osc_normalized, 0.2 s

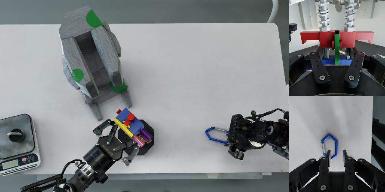R 307 -274 65, 6 25 -97, -97 23 0, 32. L 316 53 271, 74 -68 0, 68 74 1, 60. Camera 141 18 1183, 28 1 -96, 2 -100 0

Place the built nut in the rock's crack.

[0.000, 0.000, 0.000, 0.000, 0.000, 0.000, 0.24, -0.001, 0.001, -0.054, 0.000, 0.000, 0.000, -0.35]
